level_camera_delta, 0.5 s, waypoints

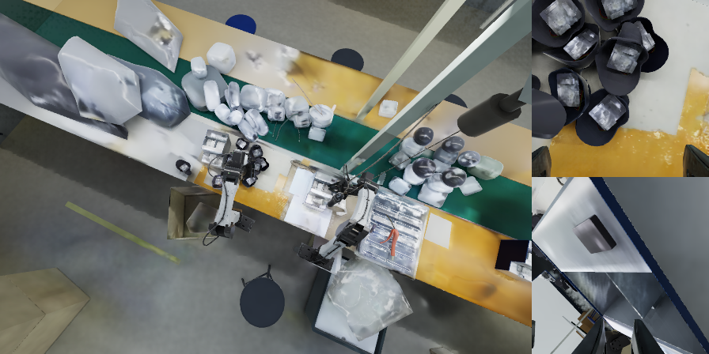R 382 1171 268, -69 67 28, 32 63 -71, 17. L -87 1097 348, 20 91 38, 98 -16 -12, 75. Camera 1343, 2 96 27, 100 -2 0

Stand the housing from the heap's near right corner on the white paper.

R540480490514491485499 L480580460479430473475
